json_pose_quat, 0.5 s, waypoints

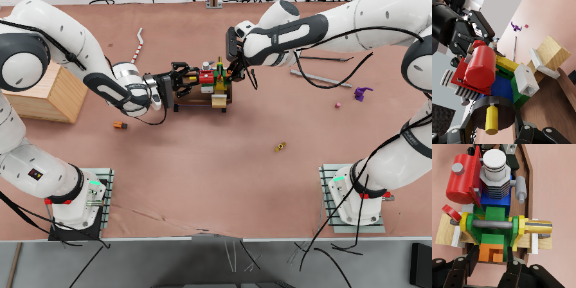R 411 -56 169, 1 46 -89, 100 -2 1, 41. L 417 74 160, 39 -90 -22, -50 -1 -86, 56. Camera -225 8 1027, 37 -1 -93, -2 -100 0
{"right": {"position": [0.411, -0.056, 0.169], "rotation": [0.162, -0.692, -0.682, -0.170], "gripper": 0.041}, "left": {"position": [0.417, 0.074, 0.160], "rotation": [0.023, 0.337, -0.703, 0.626], "gripper": 0.056}}

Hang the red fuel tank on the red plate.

{"right": {"position": [0.410, -0.058, 0.170], "gripper": 0.000}, "left": {"gripper": 0.016}}
